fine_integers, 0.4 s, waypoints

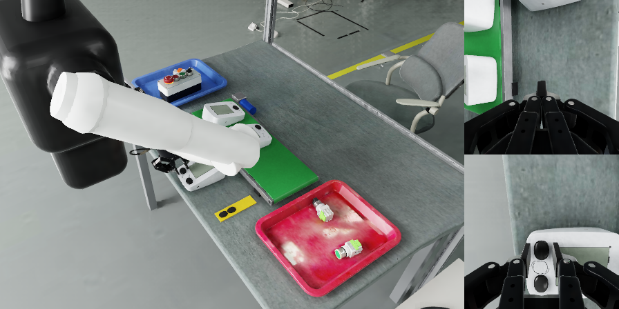R 225 3 39, 25 14 -96, 97 -3 25, 29. L 256 152 75, 54 -33 -77, -82 -3 -57, 0. Camera -60 -775 870, 37 62 -69, 86 -52 0
22466,261,3948,21601,21304,4213,2936,25607,15188,7452,-18952,20502,-9606,0

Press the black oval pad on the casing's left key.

22603,-376,5213,21323,21743,4092,2641,25124,13305,7212,-19356,21150,-10444,0
